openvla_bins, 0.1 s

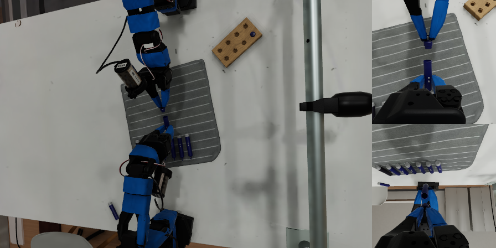R -46 -49 594, 19 83 52, 94 1 -35, 4. L -40 12 634, 31 -54 79, 94 5 -34, 11. Camera 665, -34 6 -94

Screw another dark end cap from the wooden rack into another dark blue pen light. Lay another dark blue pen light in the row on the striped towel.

128 128 128 128 128 128 0 128 128 128 131 128 127 0
